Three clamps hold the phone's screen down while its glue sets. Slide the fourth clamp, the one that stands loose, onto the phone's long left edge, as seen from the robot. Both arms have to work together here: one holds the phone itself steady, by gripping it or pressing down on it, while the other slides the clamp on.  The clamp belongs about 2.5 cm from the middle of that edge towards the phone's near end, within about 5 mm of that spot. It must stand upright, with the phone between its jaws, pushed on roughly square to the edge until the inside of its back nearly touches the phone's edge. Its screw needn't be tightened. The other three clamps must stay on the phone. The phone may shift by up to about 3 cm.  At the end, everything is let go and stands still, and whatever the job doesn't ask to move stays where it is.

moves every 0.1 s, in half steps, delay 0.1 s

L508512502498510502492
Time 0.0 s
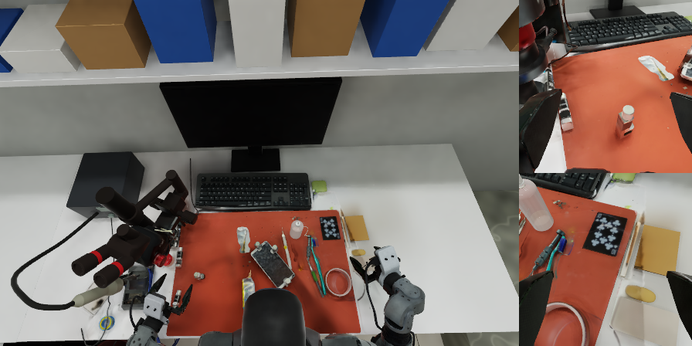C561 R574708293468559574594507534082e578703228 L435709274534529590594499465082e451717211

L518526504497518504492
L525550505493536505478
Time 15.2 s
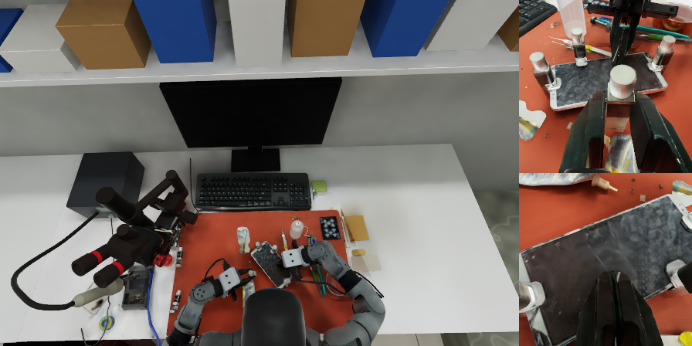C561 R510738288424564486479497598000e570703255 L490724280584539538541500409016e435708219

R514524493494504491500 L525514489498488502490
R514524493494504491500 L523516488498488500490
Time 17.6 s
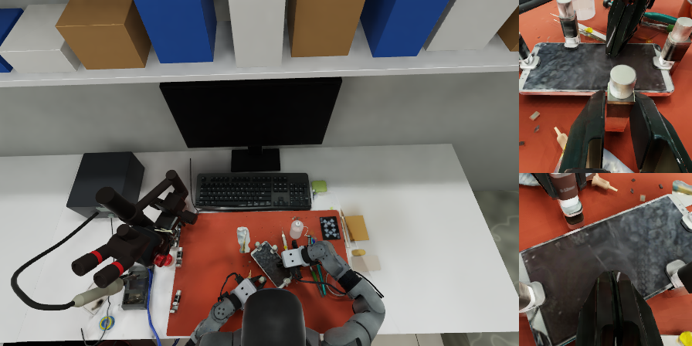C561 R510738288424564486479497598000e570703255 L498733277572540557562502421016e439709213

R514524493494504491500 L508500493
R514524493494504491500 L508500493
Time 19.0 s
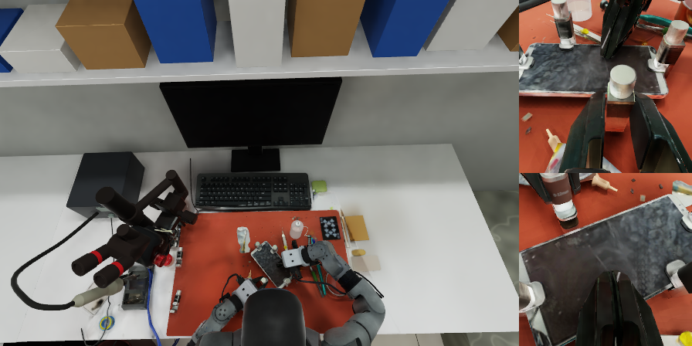C561 R510738288424564486479497598000e570703255 L499733276572539557562500422016e439710212

R514524493494504491500 L507506506
R514524493494504491500 L507506506
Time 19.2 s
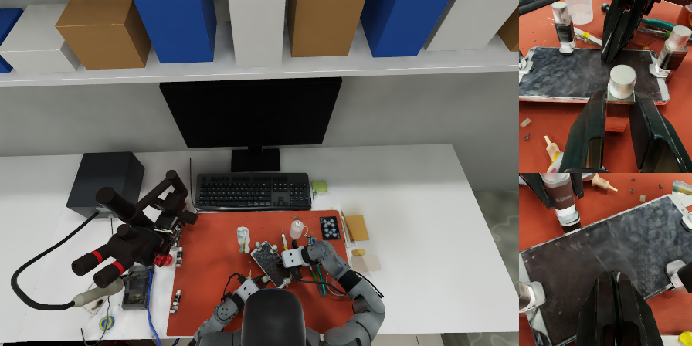C561 R510738288424564486479497598000e570703255 L500733277572539558563500422016e440711213

R514524493494504491500 L509502506
R514524493494504491500 L509502506
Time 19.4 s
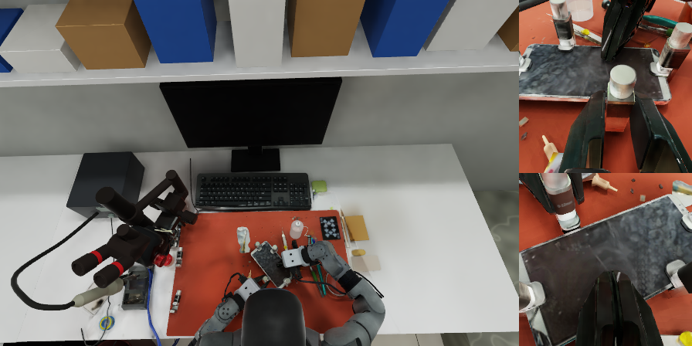C561 R510738288424564486479497598000e570703255 L501734277571539558563500423016e441712214

R514524493494504491500 L507502506
R514524493494504491500 L507500506
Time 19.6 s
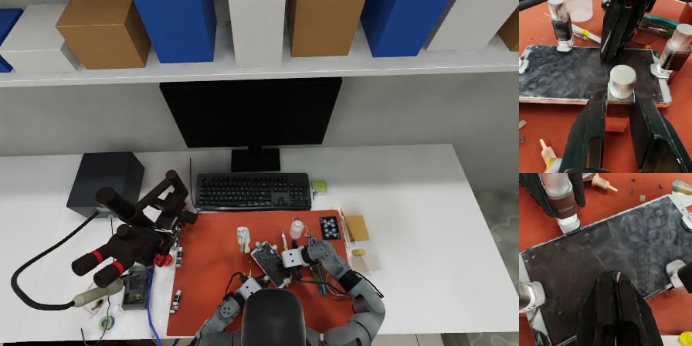C561 R510738288424564486479497598000e570703255 L501734278571540558563500423016e441712214

R514524493494504491500 L507500508
R514524493494504491500 L509500508
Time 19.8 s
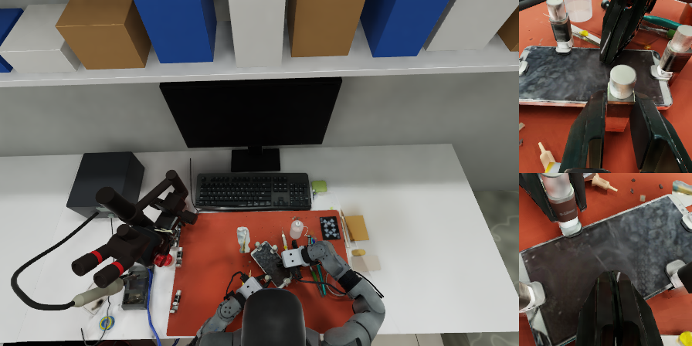C561 R510738288424564486479497598000e570703255 L502734278571540558563500423016e441713215

R513524495494504491500 L509500508
R513524495494504491500 L507500506e495502515
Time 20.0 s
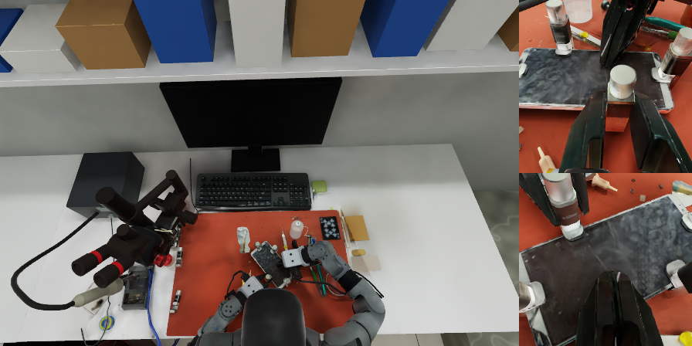C561 R510738288424564486479497598000e570703255 L502734278571540558563500423016e442714216

R514524493494504491500 L507500508e494502517
R514524493494504491500 L509500506
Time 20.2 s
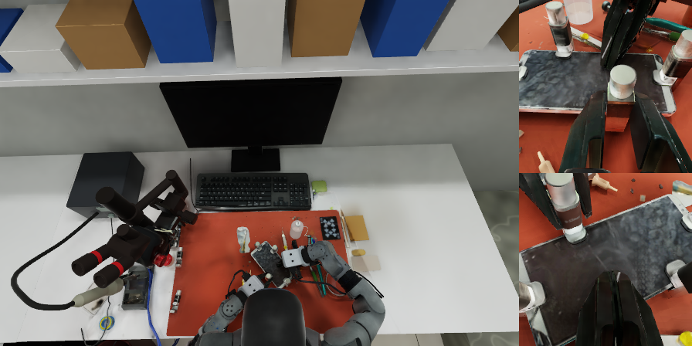C561 R510738288424564486479497598000e570703255 L503734279571540558563501423016e442714217

R514524493494504491500 L511500506
R513524495494504491500 L507500506
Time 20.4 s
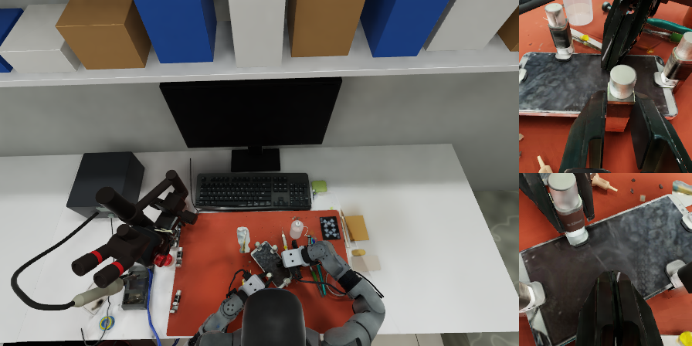C561 R510738288424564486479497598000e570703255 L504734280571540558563501423016e441714218

R513524495494504491500 L505500503
R514524493494504491500
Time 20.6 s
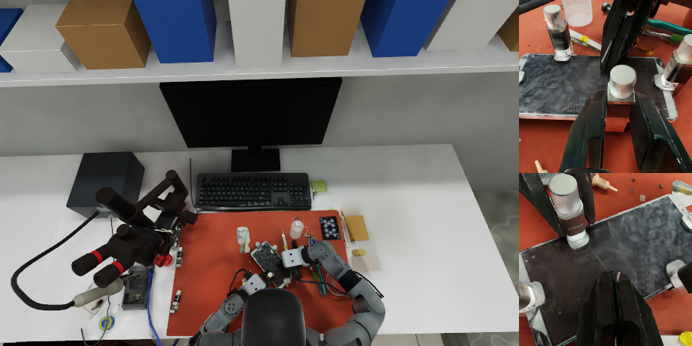C561 R510738288424564486479497598000e570703255 L504734280571540558563501423016e442715219

R514524493494504491500
R514524493494504491500
R514524493494504491500
R514524493494504491500
R514524493494504491500
R513524495494504491500
R514524493494504491500
R514524493494504491500
R514524493494504491500
R513524495494504491500
R514524493494504491500
R514524493494504491500 L502500502498500498521
R514524493494504491500 L500500502500500498521
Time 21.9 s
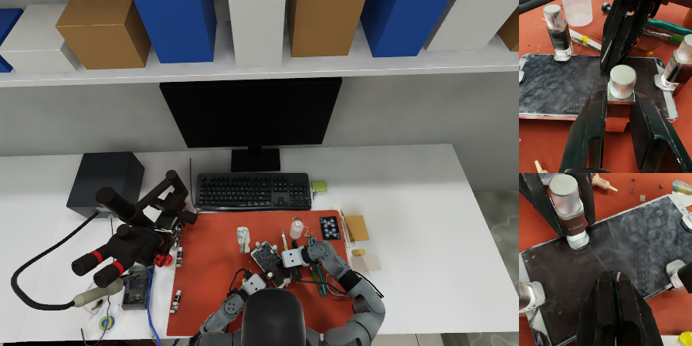C561 R510738288424564486479497598000e570703255 L504734280571540558563501423016e442715219

R514524493494504491500 L500500500500500498523
R514524493494504491500 L496500499500498500509
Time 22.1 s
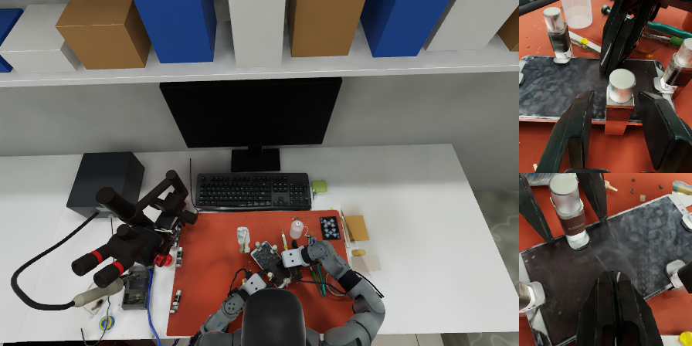C561 R510738288424564486479497598000e570703255 L505734280571539558564500423035e442715219

R513516495494504491500 L489492494500500502505
R515508495494504491500 L484484490
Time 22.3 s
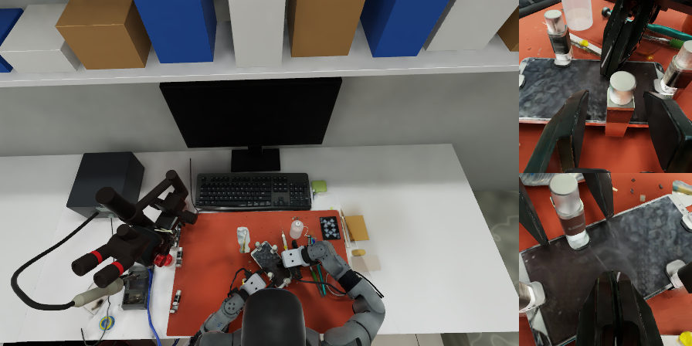C561 R510738288424564486479497598000e570703255 L505734280571539559564500423041e442715219

R516508493494504491500 L488484491
R515496495495504493500 L489484494500508500500
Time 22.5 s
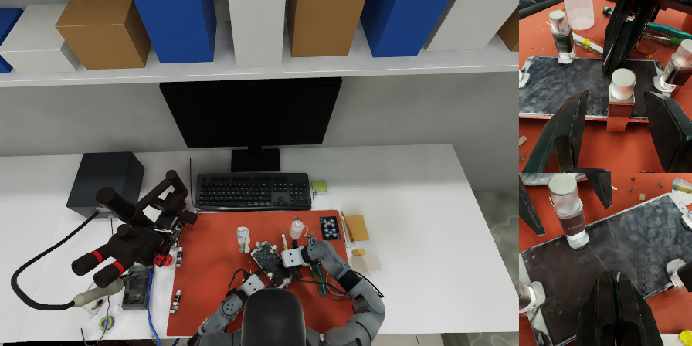C561 R510738288425565486480498598000e570703255 L503732280571539559564501423042e441714218

R513486497497504495500 L489484492500516500500
R513476499 L486480491500522500500e464470517
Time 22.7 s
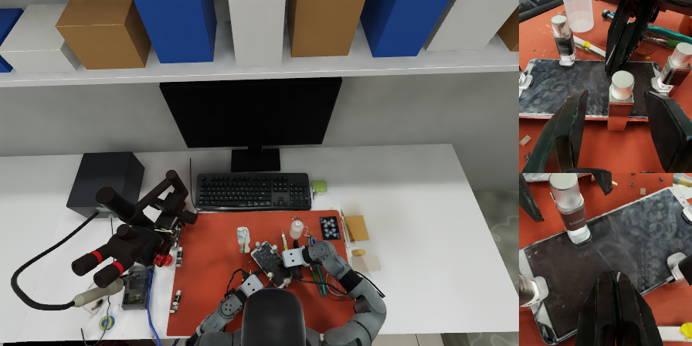C561 R511738288427567487481499598000e571702255 L502731279572539557562501421042e440713218

R507466497 L485476493500524498500e463468521
R508464500 L486476491498524498500
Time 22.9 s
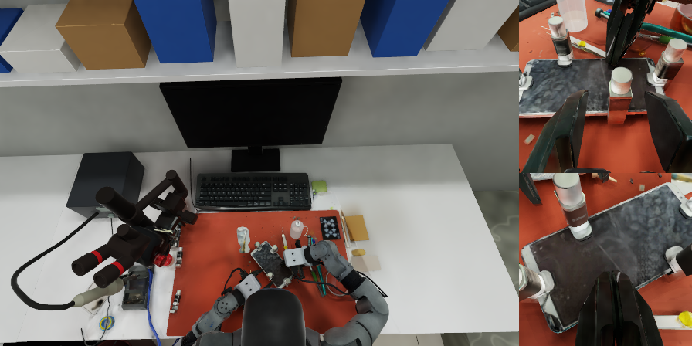C561 R513737288427567487482500598000e572701255 L501731278575540553558501418042e437711219

R508464502 L485478495498522498500
R510464502 L482478496500524500500
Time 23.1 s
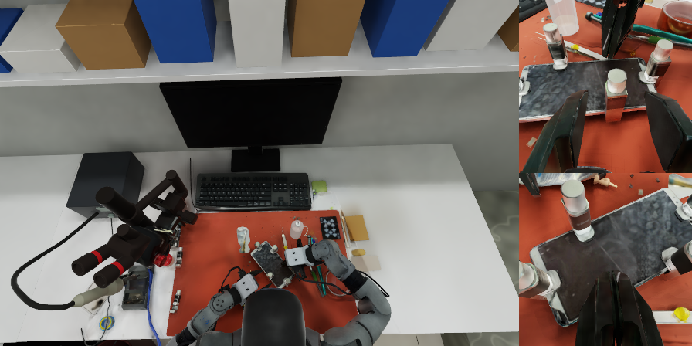C561 R514734288427567487482500598000e573700255 L500728277580540545550500413042e434708221

R512464502 L482478498502524500500
R514464503 L480478498502524500500
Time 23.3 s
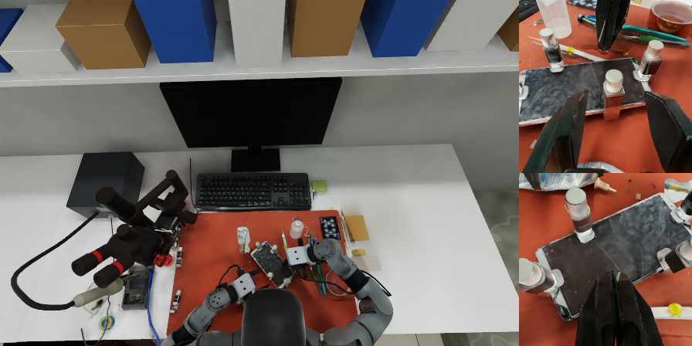C561 R514732288427567487482500598000e573699255 L499727276582540541544499410042e432706222

R514466503 L478478497500524498500
R514468503 L478476499500524500500
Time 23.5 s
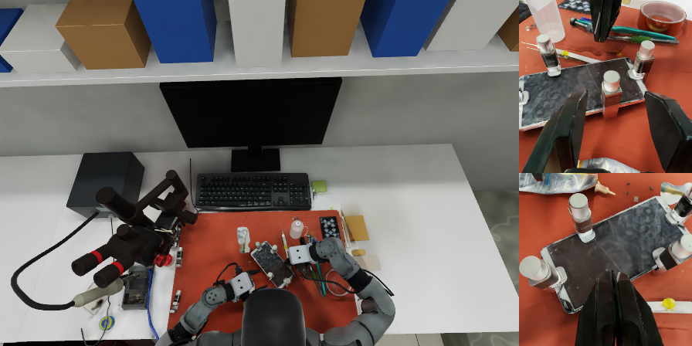C561 R516728288427567487482500598000e575697255 L498725276586540532536500407042e430704224

R509478504e509478504 L483482503500516500500e485476515
R504488503e507482504 L489490504502506500500e490482510
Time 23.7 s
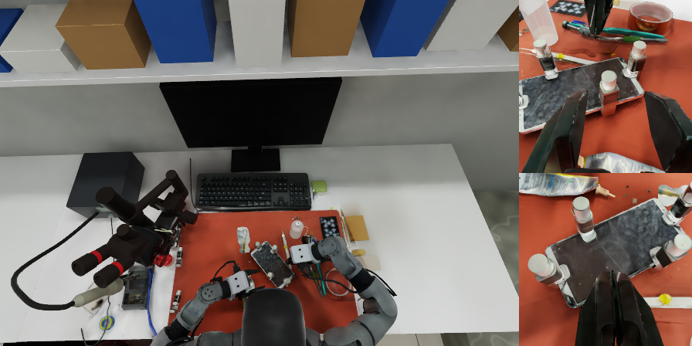C561 R517726289427567487482500598000e575695255 L496723275588540526529499404042e429702225

L493496503
L495498503
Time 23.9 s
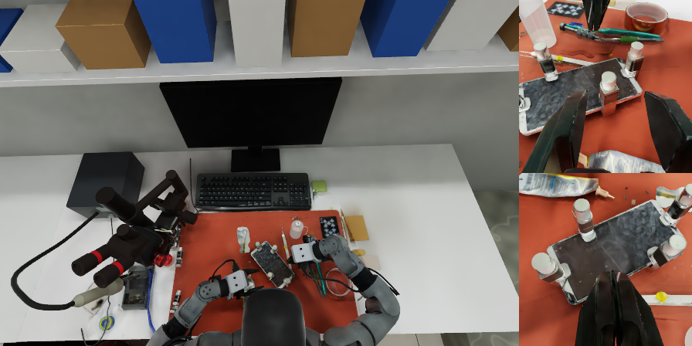C561 R517725289427567487482500598000e576694255 L496722275589540524527499404042e428701226

L495500505
L495500505
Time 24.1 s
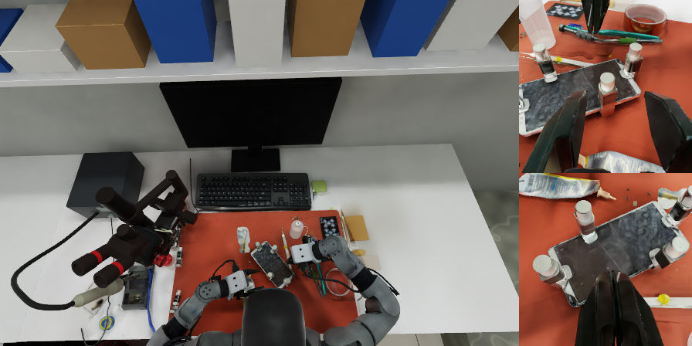C561 R517725288427567486481500598000e576694255 L496722275589539524527499404042e428701226

L495500503
L497498504
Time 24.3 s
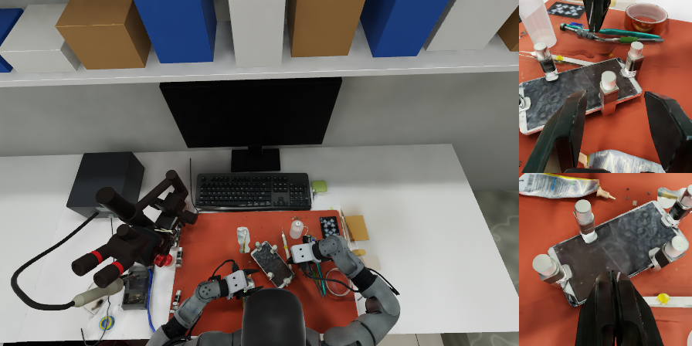C561 R517725288427567486482500598000e576694255 L495722275589539524527499404042e428700226

hold
hold
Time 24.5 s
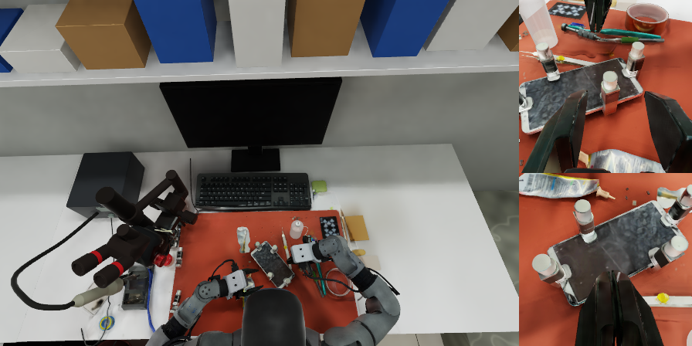C561 R517725288427567486482500598000e576694255 L495722275589539525527500404042e428700226

hold
hold
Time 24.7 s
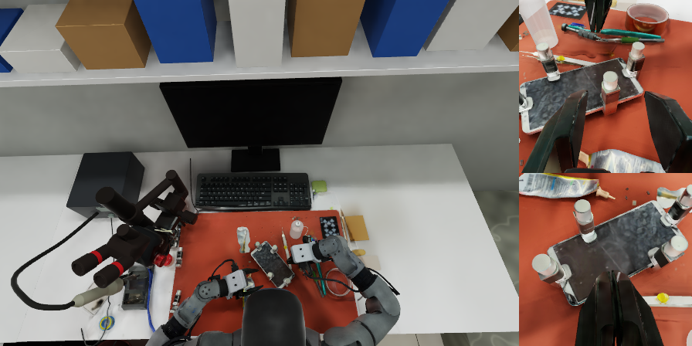C561 R517725288427567486482500598000e576694255 L495722275589539525527500404042e428700226

hold
hold
